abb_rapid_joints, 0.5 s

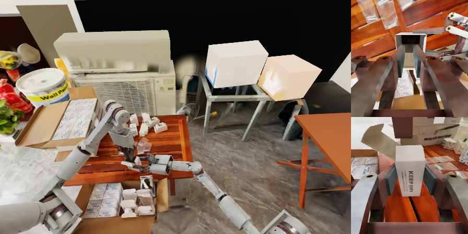R joints 122 -99 -123 -43 87 42 -89, 551 195 63, 27 90 -34, 96 -28 0, 39. L joints -114 -91 128 -99 -17 118 -27, 550 218 121, 0 -1 -100, -29 -96 1, 15. Torso joints 420. Base. Camera 115 0 818, 71 0 -70, 0 -100 0
T_ROB_R: MoveAbsJ [122.3,-99.3,-123.1,-43.3,86.5,41.7,-89.4], vmax, fine, tool0;
T_ROB_R: g_MoveTo 38.6;
T_ROB_L: MoveAbsJ [-114.4,-90.8,128.4,-99.2,-16.6,117.7,-27.5], vmax, fine, tool0;
T_ROB_L: g_MoveTo 14.8;
Set_torso [419.7];
Set_base [0.0,0.0,0.0];

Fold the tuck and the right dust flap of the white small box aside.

T_ROB_R: g_MoveTo 35.1;
T_ROB_L: MoveAbsJ [-114.2,-90.9,128.7,-96.7,-16.0,115.1,-26.9], vmax, fine, tool0;
T_ROB_L: g_MoveTo 44.7;
